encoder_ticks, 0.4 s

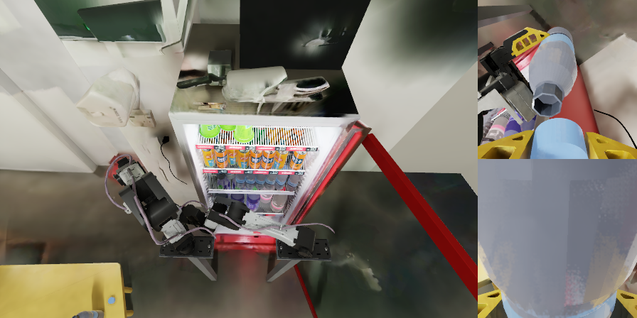R joints 72 176 101 62 -8 -2, 172 385 334, 16 96 -22, 99 -17 0, 54. L joints 43 87 51 -53 1 -98, 180 395 516, 1 0 -100, 63 78 1, 29. Camera -196 24 1419, 55 1 -84, 2 -100 0
2873,4049,3195,2756,1956,2027,54,2537,3043,2627,1445,2055,931,29

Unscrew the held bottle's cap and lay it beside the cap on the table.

2873,4049,3195,2756,1956,2027,13,2610,3201,2729,1520,2051,1056,0
